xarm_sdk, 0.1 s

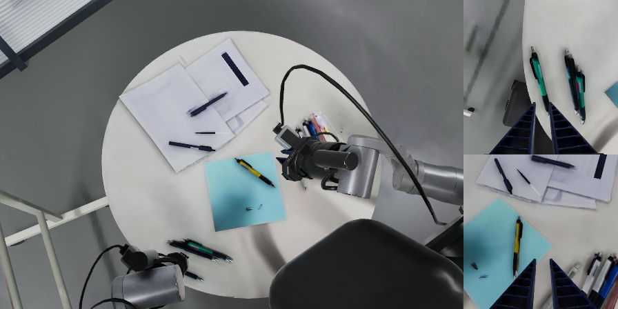R 360 -220 88, 57 21 -79, 35 -94 0, 21. L 263 167 56, 12 -10 -99, 38 -92 13, 21. Camera 167 65 1108, 25 -17 -95, -56 -83 0
right.set_servo_cartesian([360.3, -220.1, 87.5, -179.8, -37.8, 20.1])
right.set_gripper_position(177)
left.set_servo_cartesian([262.8, 167.5, 56.1, 172.3, -4.2, 23.0])
left.set_gripper_position(176)

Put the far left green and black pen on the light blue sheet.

right.set_servo_cartesian([354.2, -251.9, 100.8, -180.1, -43.5, 19.9])
right.set_gripper_position(182)
left.set_servo_cartesian([268.1, 164.7, 46.2, 172.1, 2.0, 30.1])
left.set_gripper_position(174)
